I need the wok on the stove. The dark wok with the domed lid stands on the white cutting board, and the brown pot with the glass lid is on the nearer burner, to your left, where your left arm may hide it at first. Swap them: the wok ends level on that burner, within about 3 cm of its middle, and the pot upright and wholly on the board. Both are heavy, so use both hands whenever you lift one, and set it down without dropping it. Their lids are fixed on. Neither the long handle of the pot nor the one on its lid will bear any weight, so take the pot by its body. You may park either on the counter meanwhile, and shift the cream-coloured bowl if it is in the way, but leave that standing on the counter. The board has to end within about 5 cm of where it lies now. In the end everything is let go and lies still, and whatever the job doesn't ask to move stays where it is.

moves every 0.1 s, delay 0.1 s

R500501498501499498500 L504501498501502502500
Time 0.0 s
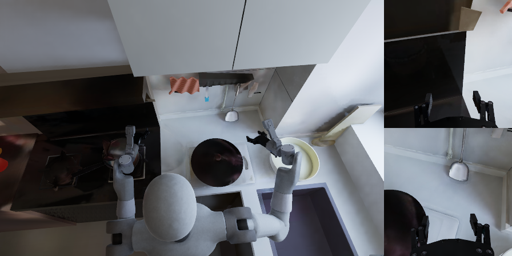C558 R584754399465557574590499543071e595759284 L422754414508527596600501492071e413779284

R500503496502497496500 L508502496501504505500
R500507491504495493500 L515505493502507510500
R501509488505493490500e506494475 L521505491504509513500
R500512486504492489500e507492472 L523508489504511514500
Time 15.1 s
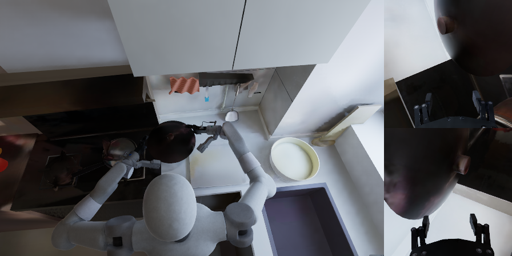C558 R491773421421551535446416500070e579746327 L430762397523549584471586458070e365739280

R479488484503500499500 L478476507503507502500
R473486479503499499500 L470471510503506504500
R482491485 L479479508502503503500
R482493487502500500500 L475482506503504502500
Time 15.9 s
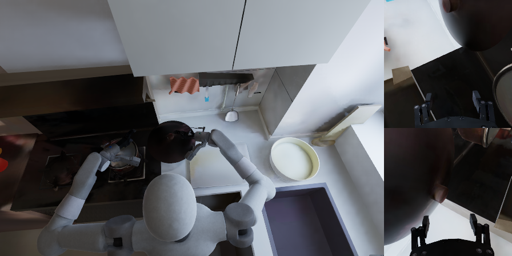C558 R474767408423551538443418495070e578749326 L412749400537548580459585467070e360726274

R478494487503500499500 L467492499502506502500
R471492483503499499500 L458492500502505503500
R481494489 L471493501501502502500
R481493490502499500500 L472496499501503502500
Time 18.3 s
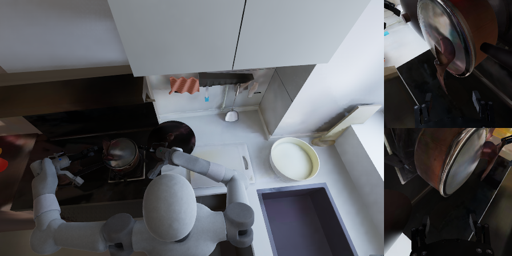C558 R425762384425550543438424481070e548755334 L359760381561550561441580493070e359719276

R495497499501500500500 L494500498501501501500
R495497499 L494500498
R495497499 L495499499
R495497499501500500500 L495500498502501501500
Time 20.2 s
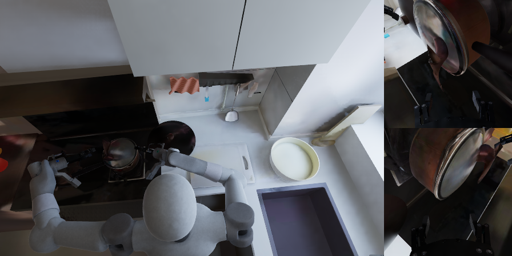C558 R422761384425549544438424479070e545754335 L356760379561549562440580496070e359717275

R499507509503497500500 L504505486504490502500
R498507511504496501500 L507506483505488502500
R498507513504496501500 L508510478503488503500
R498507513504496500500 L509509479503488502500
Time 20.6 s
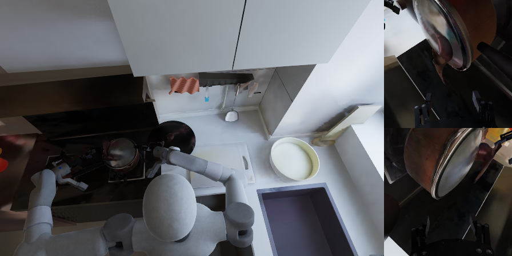C558 R420762387421545542442424472070e546754335 L357760376549544575439579494070e359708261

R497506513504496500500 L510507480504488501500
R497507513505495501500 L510507480505487502500
R497507512505495501500 L510507482505487502500
R498508512504496501500 L511507483504488502500
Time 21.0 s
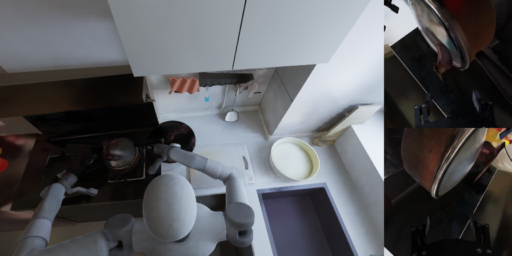C558 R418763391417540539446425463070e546752336 L360761369532537587439578489070e363695249

R496507511503496501500 L513507485504488502500
R495508510503496501500e498492505 L514507487505487502500
R493507508503496502500e497492505 L516507489505487503500
R494507509504496502500 L517508490505488503500
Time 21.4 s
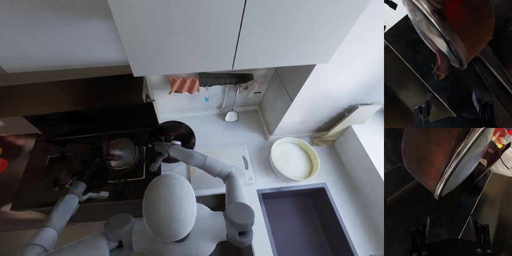C558 R416765396414536536451425456070e546750338 L364763364512531594438576483070e366690244

R493508508503496502500 L517507492505488503500
R493508507503496501500 L517508492505488503500
R492508507503496501500 L519509492505488503500
R492507508503496502500 L519511491504488502500
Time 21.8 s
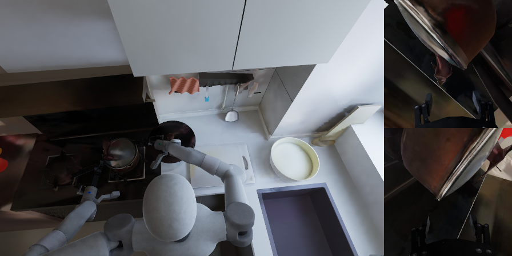C558 R413768399410531532456426449070e543749339 L368764361491522597436574478070e366692245

R488510508503495502500 L519515498504490503500
R485513507503494502500 L518520505505492504500
R482513504502495502500 L515521513503496502500
R483512502501496501500 L510520516501500501500
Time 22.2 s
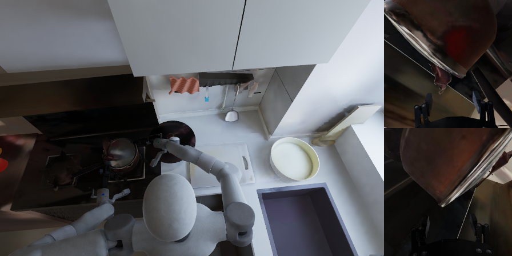C558 R408771402407525527463427443070e537747340 L374770361476513596435572474070e361701254

R487508500 L505511513
R489505499 L504507512
R489504496e490494502 L504504512
R490504495e491494502 L504502512
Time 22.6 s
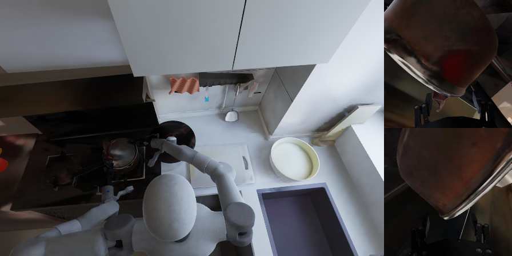C558 R403774402406524525466426442070e530746340 L376774366476512596435571474070e359709260

R494503498 L503501507501501500500
R496501497500499500500 L503500504
R496500495 L504500503
R496501494500499500500 L504499503500501499500
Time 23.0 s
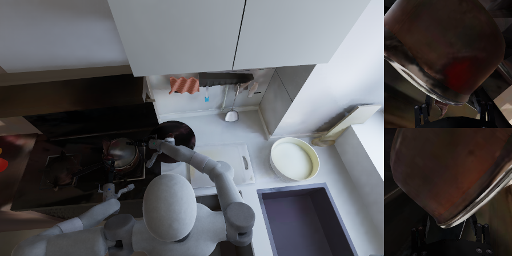C558 R401774401406524524466427441070e528744340 L377774369477511597434571476070e359711262

R497501495 L504499503
R497502495499499500500 L504499502
R496502494 L504498503
R496502494500499500500 L505498503501501500500
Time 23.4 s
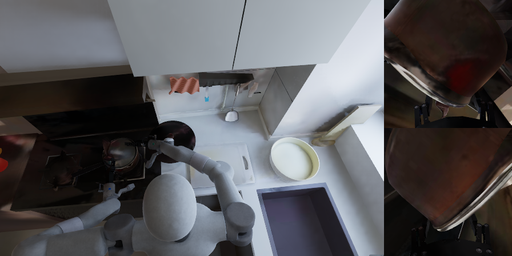C558 R400774400406524523467427441070e528744340 L377774369477512597434571476070e359711262

R498502496 L505498503
R498502496 L505499502
R498502496 L505499502
R498502496 L505499502
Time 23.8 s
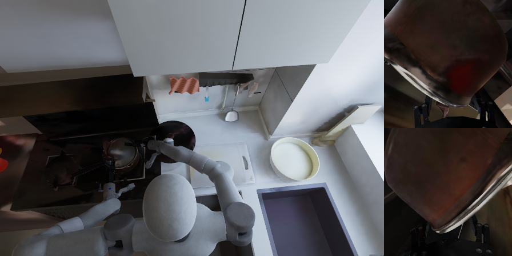C558 R399774400406524523467427441071e528744340 L377774370477511597434571476071e359711262

R498502496 L505499502
R498501496 L504499502
R498501496 L504499501
R498501496 L504499501
R498501496 L504499501
R499501496 L504499501
R499501496 L504499501
R499501496 L504499501
R499501497 L504499501
R499501497 L504499501
R499501496 L504499501
R492498489499497501500 L507495504501502500500
R486494481499496502500 L511491507501503500500
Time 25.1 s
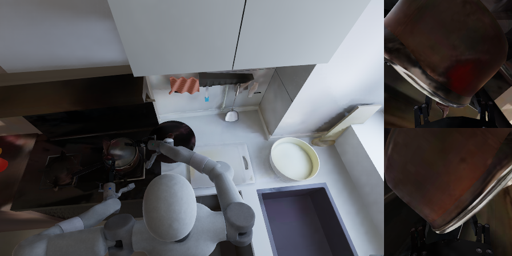C558 R399774400406524523467427441072e528744340 L377774370477511597434571476071e359711262

R484491477499495502500 L513487509503504500500
R482489474499494503500 L516483510504505500500
R482485475499494503500 L516480510505505500500
R483482475499494503500 L517477509505505499500
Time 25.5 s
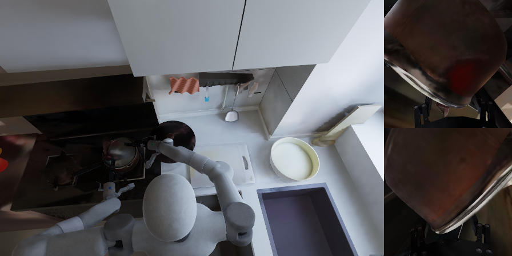C558 R399774399406524524466427441073e527744340 L377774370476513596434570474071e359711262

R483477475499494503500 L517472509506505499500
R484472476499495504500 L517468510506506500500
R489465479499495504500 L522466513506508500500
R494462481499495504500e511488508 L526464514506509500500
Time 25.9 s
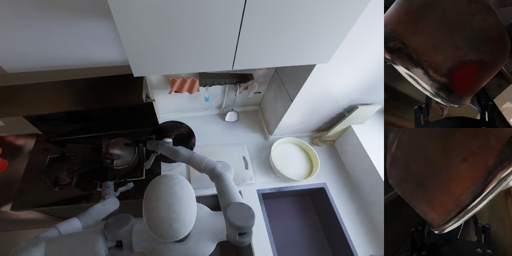C558 R399772399407526524464427442073e529744340 L376770370476513596434570474071e359708260

R502460485500496505500e518487509 L534464517505510500500
R508461487501497504500 L539465520505511499500
R512463488500497503500 L542466521506512499500
R513463487500497504500 L542466520506513500500
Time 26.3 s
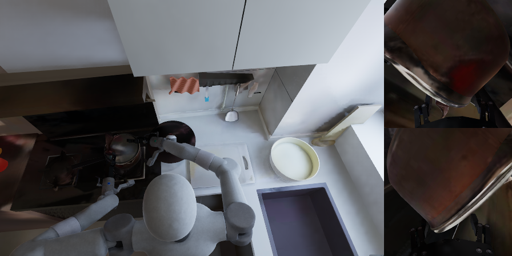C558 R407765401408527527462427444073e537741343 L382763374483513598432570478071e360706258

R514464487500498504500 L543467519505514499500
R515464487499499503500 L543468518505515499500
R514463486499498503500 L542467517505515499500
R513463485500498503500 L541467517505514499500
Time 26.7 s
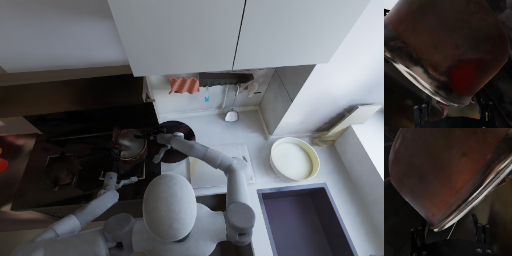C558 R419759405410530532457427447073e548739343 L392757380495513599430570487071e359707258

R514464485500499503500 L542468516505514499500
R515465485500499504500 L543470515505514499500
R515466486500498504500 L542471514505514499500
R515467486500499504500 L542472513504513498500
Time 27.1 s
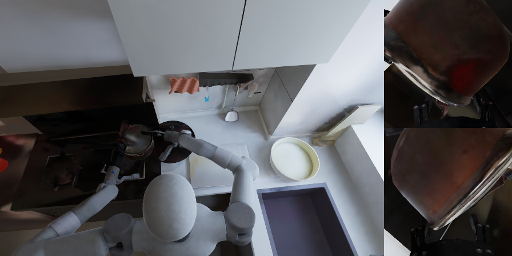C558 R431752406413532537452427451073e558738342 L401751386508513599429571496071e359708259

R516469486500499503500 L543474512504513498500
R516470487500499503500 L543475511505514499500
R516472487500499503500 L544477510504514499500
R517472487500500504500 L545477510504513499500
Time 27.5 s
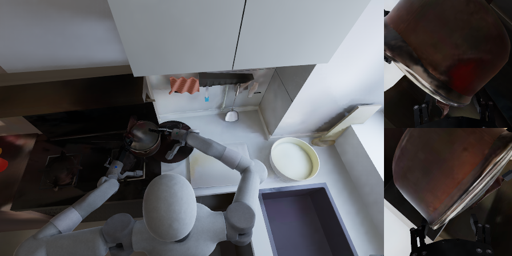C558 R443748407416534542448427455073e568736340 L411747391520513597430571505071e359711263

R518473487501500504500 L547478509504513498500
R517475487501499503500 L548480507504513498500
R517476487500500503500 L548481506504513498500
R518477487500500504500 L549481505503514498500
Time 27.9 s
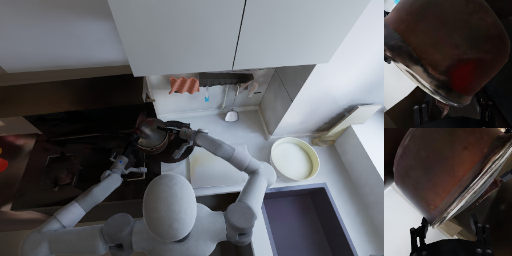C558 R455744408419536547444428459073e577734336 L422744395530512595431571513071e359714269

R518478486500500504500 L550482503503514498500
R517479486500500504500 L550482502503513498500
R517480486501500504500e517500486 L550483501503513498500
R517481486501500503500e517501485 L551484500503513498500
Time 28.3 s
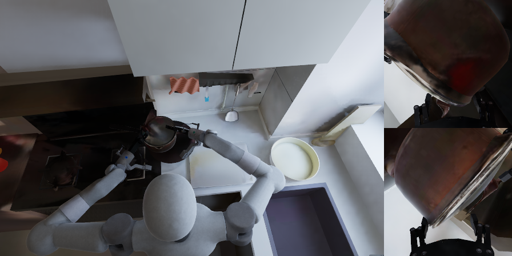C558 R468743408423537551441427464073e585733330 L433742398541512590433571521071e359718277

R517483485501500503500 L551485499503513498500
R517483484501500504500 L551486498503513497500
R517483484500500504500 L551486496503513497500e508517523
R517484485501500504500 L551486495503513497500e509517522
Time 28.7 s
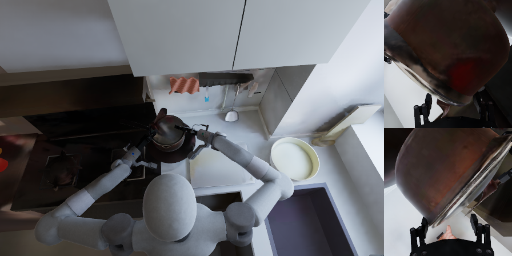C558 R481742406426538556438428469073e593732323 L445741401550512586435571528071e361722285

R517485485501500504500 L551489493502512497500
R516486485501500504500 L551490492502512497500
R516485485502500504500 L551490491502513497500
R516485484502500504500 L552491490502513498500
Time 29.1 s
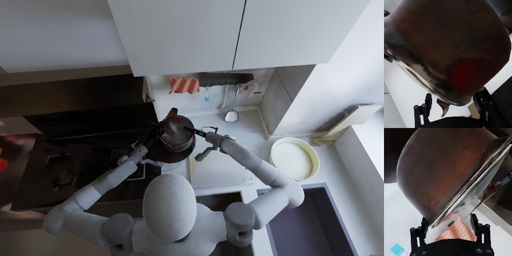C558 R493743404430539560436428474073e601729314 L458741403558512581438571534071e365727292

R517487484501501504500 L552492488502513497500
R517487484501501504500 L552492487502513497500
R516488484502501503500 L551493486502513497500
R516489485502501503500 L551493486501513497500
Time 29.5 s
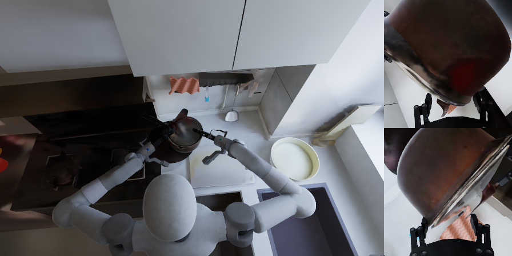C558 R506744401434541564435427479073e607723303 L470743403565512575441571540071e369731300

R516490484502501504500 L551495484501513497500
R517491484502502504500 L551495483502513497500
R517492484502502503500 L551496482501513497500
R516494484502502503500 L550497481501513497500
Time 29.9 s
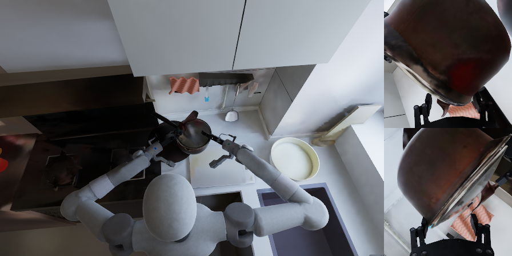C558 R518746397439541568434427484073e612716292 L482745403572512569445571545071e374734307

R516495484503502503500 L550498480501513496500
R517497484502503503500 L550499480501513496500
R515498484502503502500 L549500479501513497500
R513498484502502502500 L548501478501513497500
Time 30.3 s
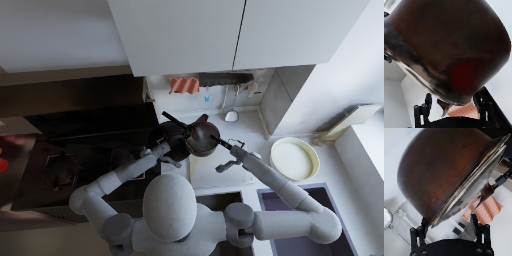C558 R530750393445541573433427490073e613706281 L495749401578512561450571550071e380737313

R512498484503501503500 L548501477500513496500
R511498485503502503500e495473483 L548501476500513496500
R511500485503502502500e494474486 L548503475500513497500
R510502484503502502500 L548504474500513497500
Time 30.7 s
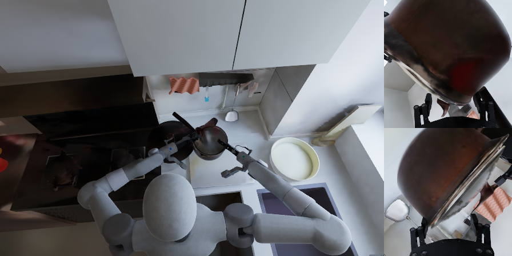C558 R541755387450541576432426496073e612696273 L506754400583512554455571555071e387740318

R510502484503502502500 L548505472500513496500e524514511
R509501485503502502500 L547504472500513496500e525514510
R509500486503502502500 L547504471499513496500
R509499487504501502500 L547503470500512496500
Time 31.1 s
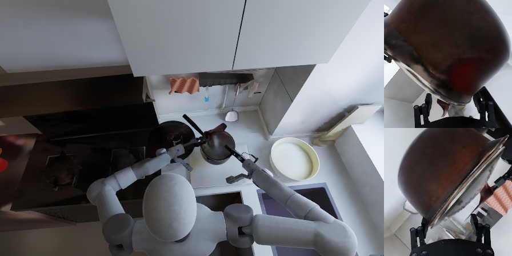C558 R551762381457542580432427502073e610689269 L518760397588512546460571558071e395744322

R509500487504500502500 L547504468500511496500
R510500488504500502500 L547504467499511496500
R511500490504500502500 L547504465499511496500
R512500490504500502500 L547503464500510496500
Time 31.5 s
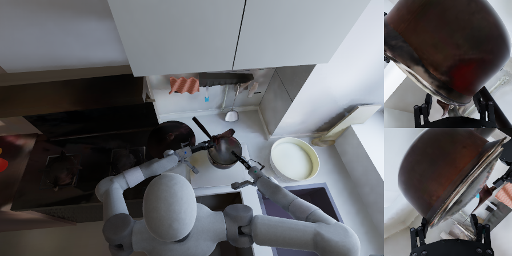C558 R561768375462542582432427506073e608684266 L529767393591512540463570561071e403747325

R509499492505499502500 L544503464499509496500
R506498494505498502500 L541502465499508496500
R499498498505497502500 L534502469499508495500
R495499501505496502500 L529503471499507496500
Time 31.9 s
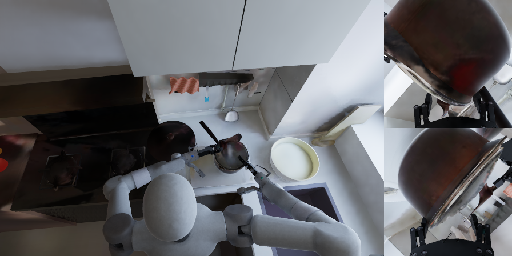C558 R570774370465542583432427508073e607683266 L539773389592512538465571562071e410750326

R488498504505496503500 L523502474500506496500
R485496506505496503500 L520500476500506496500
R483494507505496503500 L518498477499507496500
R483492507505496503500 L518496477499507496500
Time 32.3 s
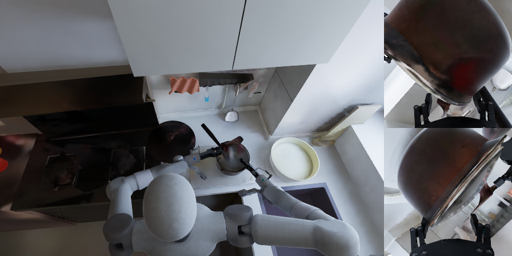C558 R572779369465542583432427509073e608685268 L541778388592512537466571562071e413752325

R483490507505496503500 L519494477499506496500
R484489507505496502500 L519493477500506496500
R487493504503497502500 L515496479499506497500
R490496502502497502500 L512498481499505498500
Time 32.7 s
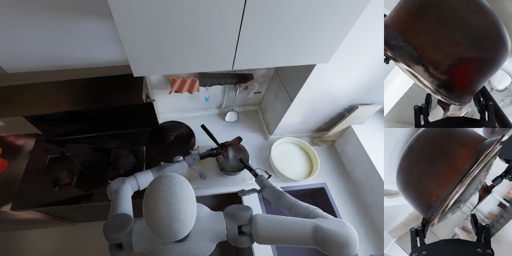C558 R572780369464541584432427507073e609687269 L540780388592512538465571562071e413753325

R491497502501498502500 L512497482499505498500
R493498502 L510497484499504498500
R494499501500499501500 L508496487499504498500
R495499501 L507497488499503498500
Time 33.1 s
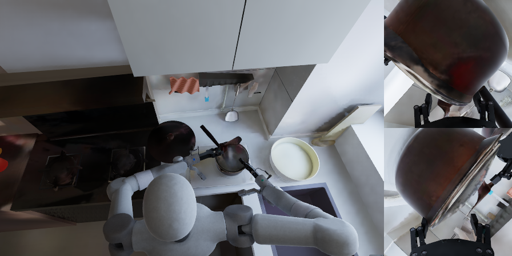C558 R571780369464541584433426507073e609687270 L540781388592512538465571562071e413753325

R496499501 L506497490499503499500
R497500501500499500500 L504498492
R498500501 L503499494499502499500
R499499501500500500500 L502499496
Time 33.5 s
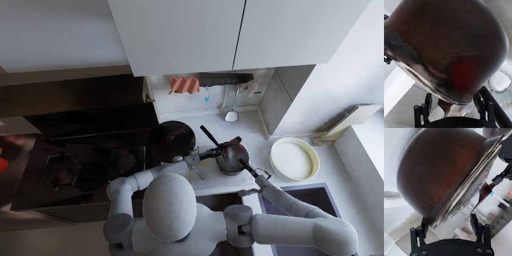C558 R571781369464541584433426507073e609687270 L540781388592512537466571562071e413753325

R499499501 L502499496
R499498501 L502500496
R499498501 L502499496
R499498501 L502499496
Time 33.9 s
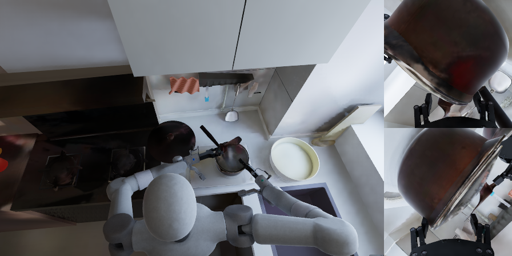C558 R571781369464542583433426508072e609687270 L540781388592512536467571562071e413753325

R499498501 L502500496
R499498501 L502500496
R499498501 L502500496
R499498501 L502500496
R499498501 L502500497
R499498501 L502500497
R499498501 L502500497
R499498501 L502500497
R499498501 L502500497
R499498501 L502500497
R503497496 L496499497500500500500
R508495491 L489499498
R514493486 L481499501
R520494484 L474501505
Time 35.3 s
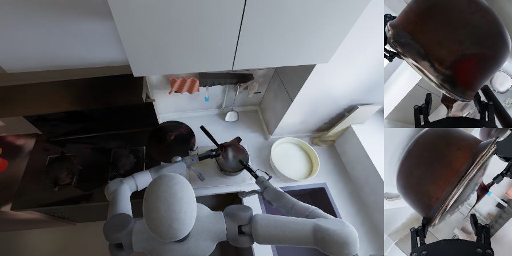C558 R572780366462541583434425506072e609685269 L538780386593511534469572562071e410752324

R521485492499503499500 L467498509498496501500
R520476500499504499500 L463494511496495501500
R517475504 L468494511497496502500
R511477512500503500500 L467493511497496502500
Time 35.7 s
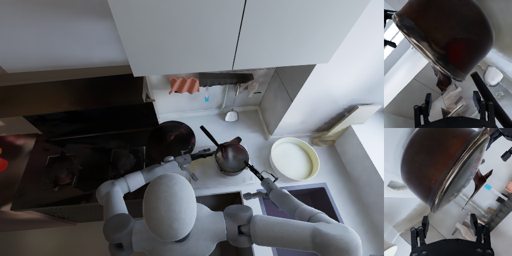C558 R577774363463542583435425509072e605679265 L527778386592513536467574558071e401750321

R506475519499503502500 L464491510496496501500
R504473523500503501500 L460491512495495501500
R505480517 L471494510497495501500
R498483519500502500500 L471493510497495502500
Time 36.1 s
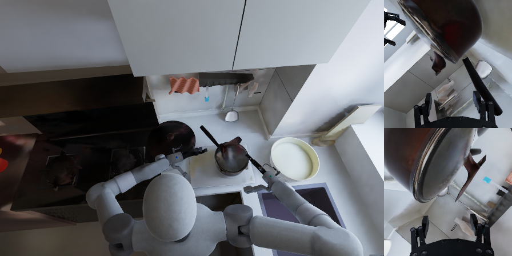C558 R577766370465542583437423513072e603677262 L515774388591515538465578552071e391746318

R493483526499503502500 L466492509495496501500
R488480530500503503500e508516499 L460491512495495501500
R492486521e507515497 L471495510497496501500
R489484522501502501500 L472495510497496502500
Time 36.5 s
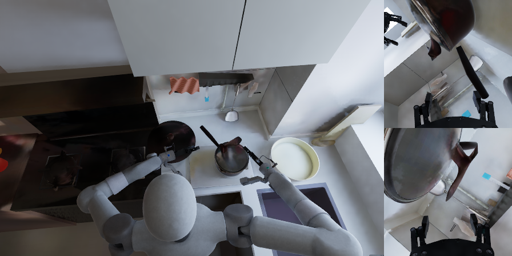C558 R574760378466544583440422517072e605680262 L503771390589519541463581545071e384743314

R485485526500503502500 L468494509496495502500
R479484528500503503500 L462492512496494502500
R486489520 L473496509497496501500
R484489518501502502500 L473497511497496501500
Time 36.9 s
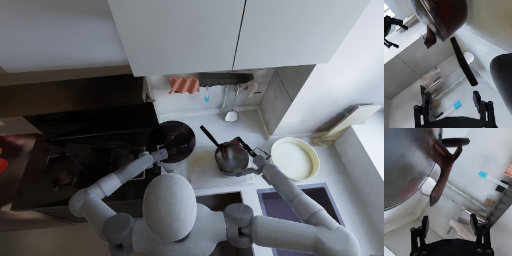C558 R566756387468544584444420520072e608687265 L492768391587522543460583539071e378739310

R481489522500503502500 L469497510495496501500
R474487524499503503500e510529519 L463495513496495502500
R482490517500502502500 L473497511498496502500
R479489516501502503500 L473498511497496501500
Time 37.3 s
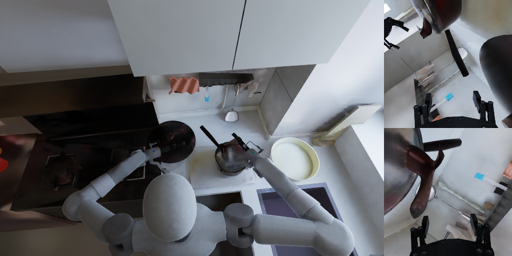C558 R557753395469545584447419524072e612695272 L482766393586525544459585532071e374735306

R477491519499504503500 L467499512495495501500
R469490520499503504500 L461498515495494502500
R479492515500502503500 L472499512497496502500
R479495512500502503500 L471500513497496501500
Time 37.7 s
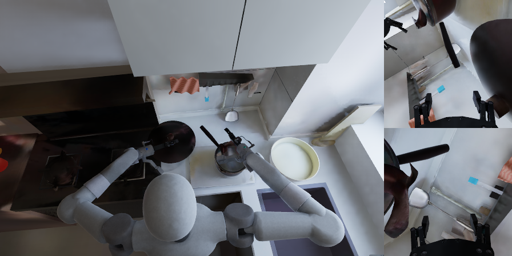C558 R547751401470545584451417527072e613706281 L472765396584528546457587525071e371732303

R475497514499504503500 L465501515495495501500
R467497514499503504500 L459502518495494502500
R476496510500502503500 L470501514497495502500
R478501507499503503500 L470503514496495501500
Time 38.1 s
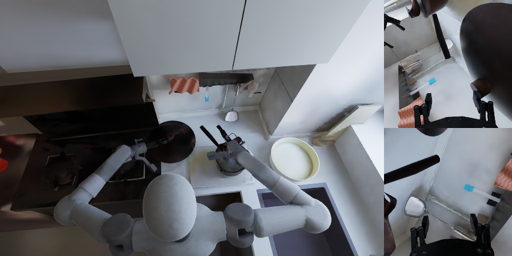C558 R536750405471546584455416530072e612717292 L461766400582532547456588517071e369730301

R475506507498504504500 L465506516494495501500
R468509505498503505500 L459507520494494502500
R479506504499503503500 L470504516496495502500
R482511500498503503500 L471506516496495502500e502503502
